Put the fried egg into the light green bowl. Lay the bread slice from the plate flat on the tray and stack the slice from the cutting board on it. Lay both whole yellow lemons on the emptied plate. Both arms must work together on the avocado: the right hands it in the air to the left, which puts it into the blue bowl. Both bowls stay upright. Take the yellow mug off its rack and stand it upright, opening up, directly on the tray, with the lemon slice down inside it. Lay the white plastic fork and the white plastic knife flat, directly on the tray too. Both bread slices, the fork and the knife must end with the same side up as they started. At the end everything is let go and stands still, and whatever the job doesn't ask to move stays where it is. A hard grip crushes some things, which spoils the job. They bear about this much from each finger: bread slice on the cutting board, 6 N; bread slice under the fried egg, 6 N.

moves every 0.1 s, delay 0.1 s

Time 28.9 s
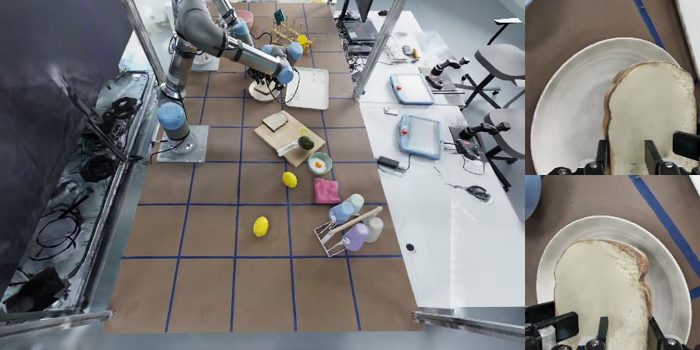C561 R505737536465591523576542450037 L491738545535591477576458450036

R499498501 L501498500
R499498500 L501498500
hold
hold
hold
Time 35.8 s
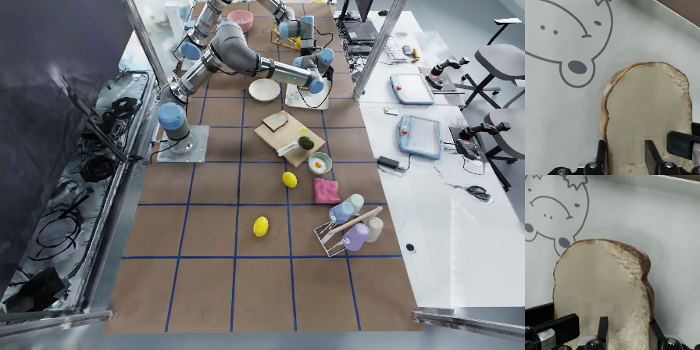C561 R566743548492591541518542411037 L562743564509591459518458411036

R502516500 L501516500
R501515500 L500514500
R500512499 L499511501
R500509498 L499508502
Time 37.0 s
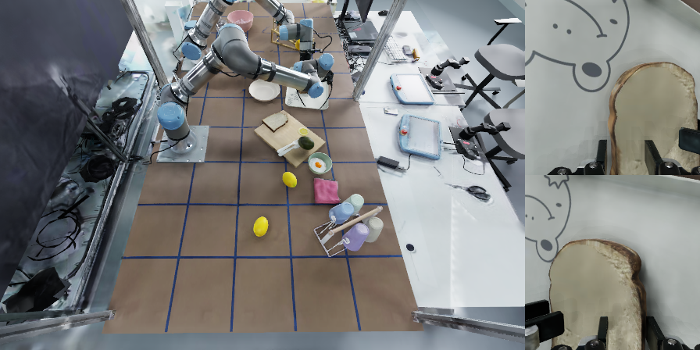C561 R566748546492591541518542411037 L562747566509591459518458411036

R502476495 L499477505
R502474495 L499476505
R502474495 L500475505
R502474495 L499475505
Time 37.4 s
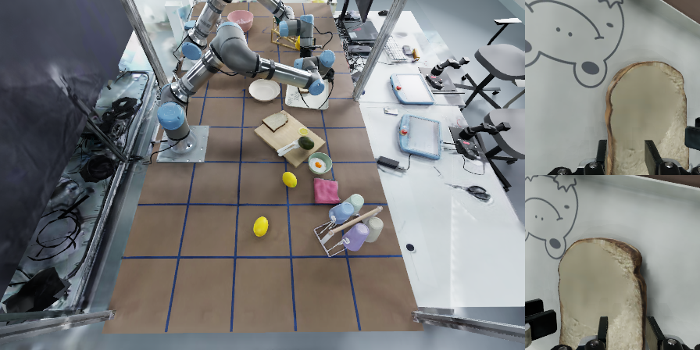C561 R566743545491591541518542411037 L561742567509591459518458411036

R502479496 L500480504
R502485497 L500485503
R502490498 L500491502
R502494499 L500495501
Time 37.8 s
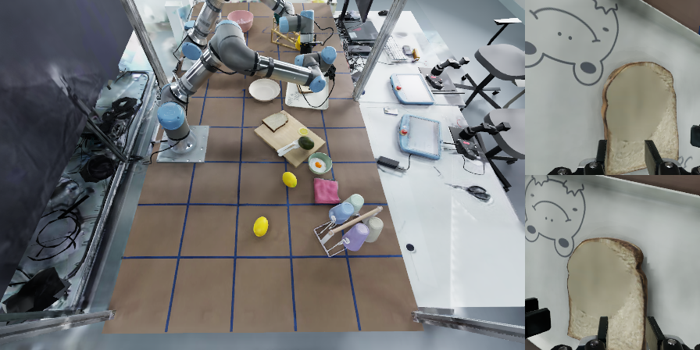C561 R566738544491591541518542411037 L561738568509591459518458411036

R502496500 L500497501
R502498500 L500498500
hold
hold
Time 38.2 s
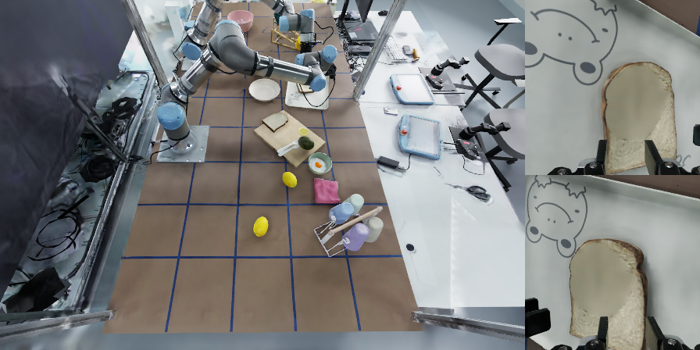C561 R567737544492591541518542411037 L561737568509591459518458411036

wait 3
R505499474497505501500
R513494408490517502500
R514487320480533503500
R511487332481531503500
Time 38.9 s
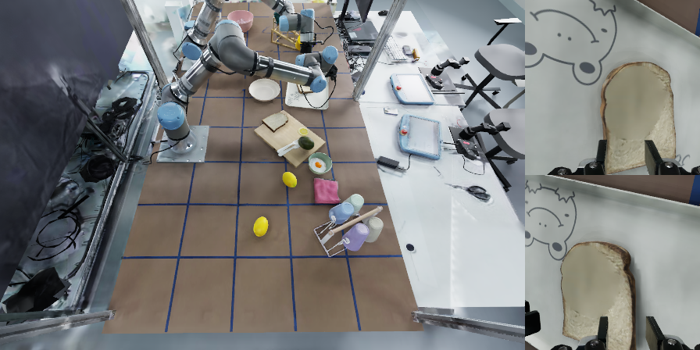C561 R569736536493592539513540409037 L561736568509591459518458411036

R505489366485525502500
R488484323480533504500
R487488363485526503500
R487490391488521503500
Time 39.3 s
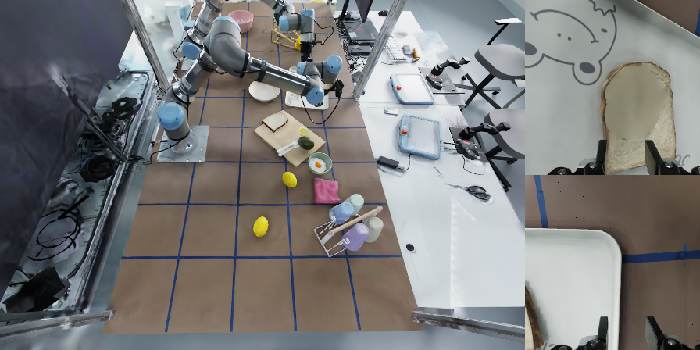C561 R571733497499597525489525404037 L561736568509591459518458411036

R467485349483530504500
R471489382487524503500
R452484348482532504500
R460488384486524503500
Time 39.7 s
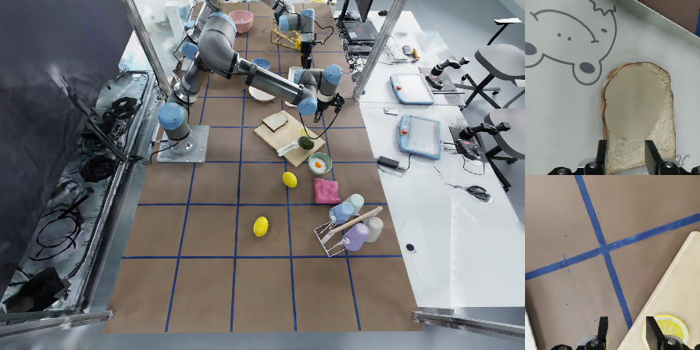C561 R567730464501599513467513406037 L561736568509591459518458411036

R458489394487523503500
R469492429491515502500
R479495455494510502500
R487497475497505501500
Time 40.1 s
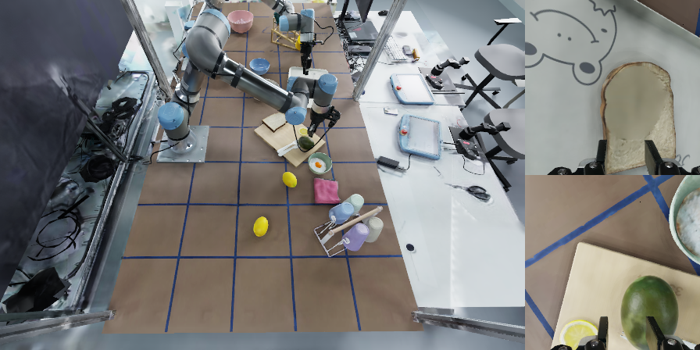C561 R558727438501600502450502413037 L561736568509591459518458411036

R493499488499503501500
R496500495
R497500498
R498500499
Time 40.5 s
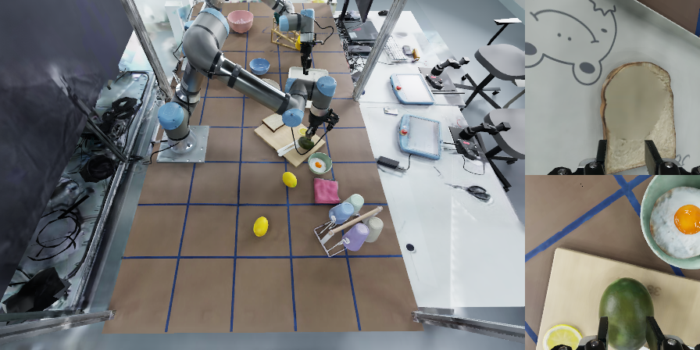C561 R556726434500600500447500415037 L561736568509591459518458411036

hold
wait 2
R498506500500500500540
R498512500500501500540
R498517500500501500540
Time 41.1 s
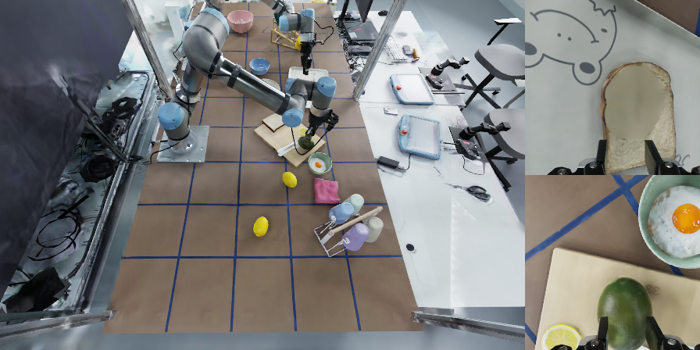C561 R556727433500600500447500415037 L561736568509591459518458411036

R498521500500502500540
R498523500500502500536
R498522500500502500521
R499521500500501500511
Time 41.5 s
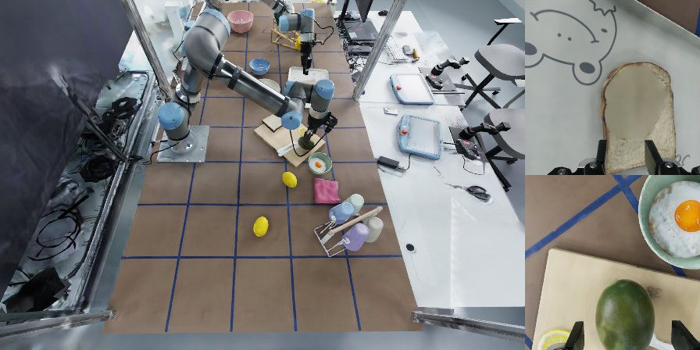C561 R555730433500600500446500416077 L561736568509591459518458411036

R499517501500501500511
R499516501
R499515501
R499514500
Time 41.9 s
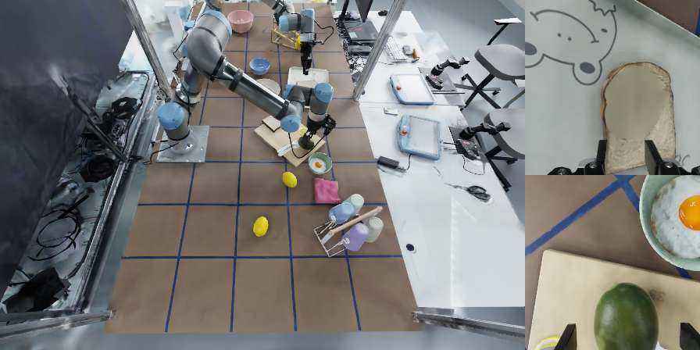C561 R555734433501600500445501417088 L561736568509591459518458411036

R499514500500501501500
R499513500
R498512500
R498511500
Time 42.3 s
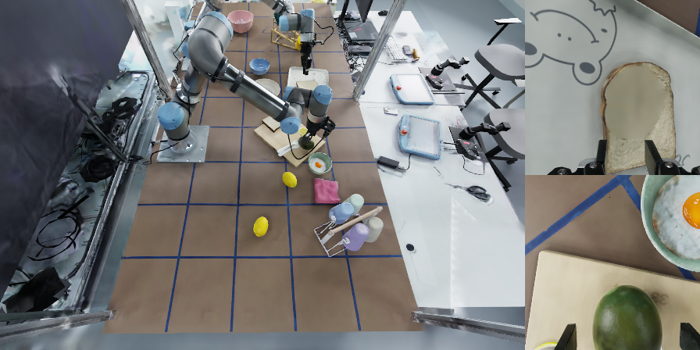C561 R555737433500600500444500417088 L561736568509591459518458411036

R498510500
R499509500
R499509500
R499508500
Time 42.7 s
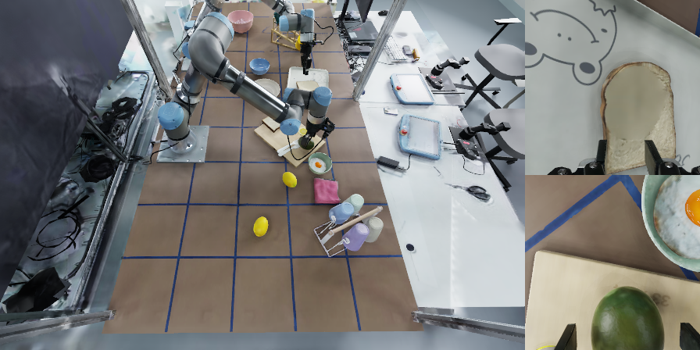C561 R555739433500600500444500417088 L561736568509591459518458411036

R499508500
R499507500
R499507500
R499507500
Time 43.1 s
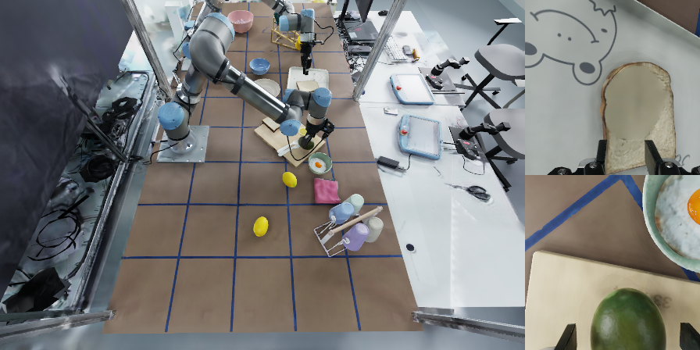C561 R555740433500600500444500417088 L561736568509591459518458411036

R499507500500501500500
R499507500
R499507500
R499507500
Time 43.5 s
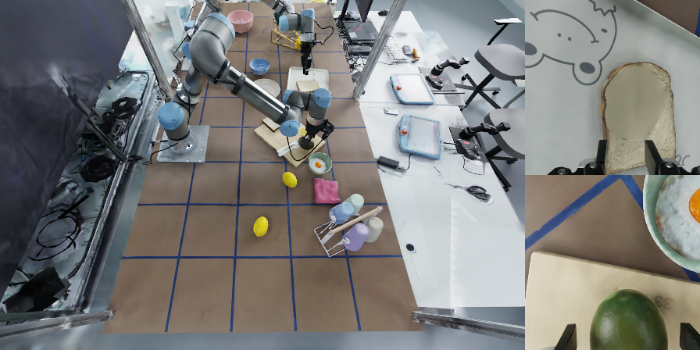C561 R555741433500600500444500417088 L561736568509591459518458411036

R499507500
R499507500
R499506500
R499505501
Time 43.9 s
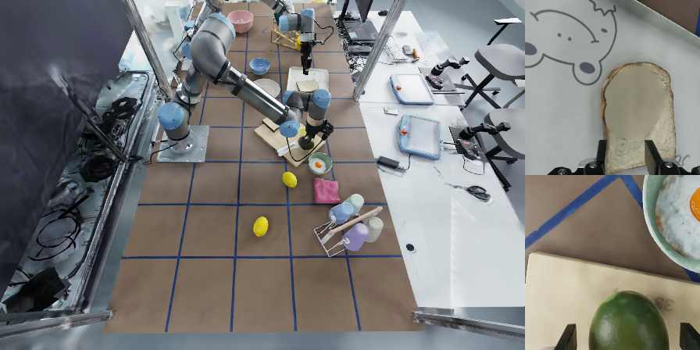C561 R555742433500600500443500418088 L561736568509591459518458411036

R499504501
R499504501
R499503501
R499503501
R499503501
R499503501
R499503500
R499503500
R499502500
hold
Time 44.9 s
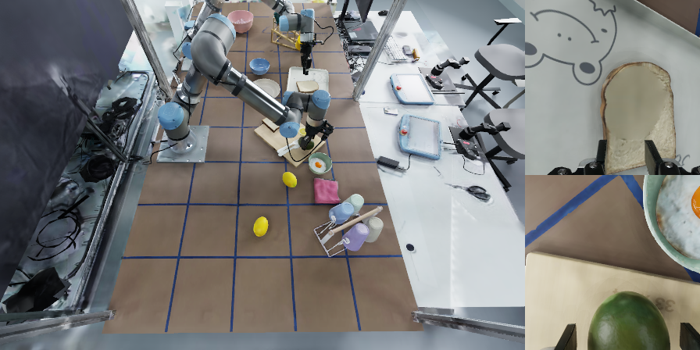C561 R555743433500600500443500418088 L561736568509591459518458411036

hold
hold
R500501500500500500460
R501500500500500500460
R501500500500500500460
